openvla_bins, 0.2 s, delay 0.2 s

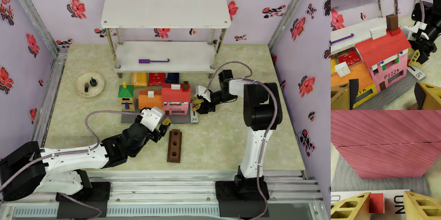R 134 -18 1062, -80 29 53, 2 -86 50, 31. L -24 21 862, 49 -59 64, 84 52 -17, 61. Camera 952, 0 -49 -87

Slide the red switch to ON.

152 119 107 127 129 128 191 128 128 128 128 128 128 164
